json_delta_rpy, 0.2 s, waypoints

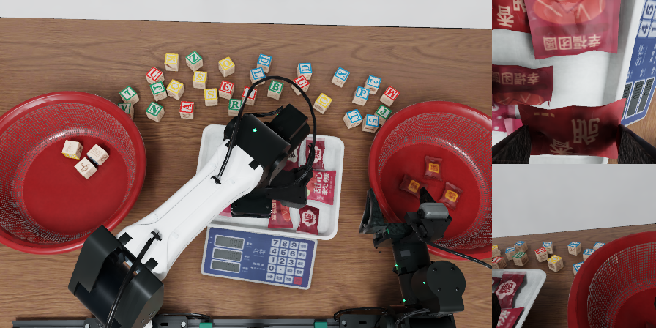R 240 -237 186, 100 6 -7, 5 -100 -8, 100. L 240 30 161, -2 -2 -100, -100 5 2, 56. Camera 27 70 913, 35 -4 -94, -1 -100 4

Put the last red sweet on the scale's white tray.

{"right": {"position": {"x": 0.0, "y": 0.0, "z": 0.5}, "rotation": {"roll": 0.2, "pitch": -0.1, "yaw": 0.0}}, "left": {"position": {"x": -7.0, "y": 1.3, "z": -40.3}, "rotation": {"roll": 0.5, "pitch": 2.0, "yaw": -3.3}, "grip": 0.53}}
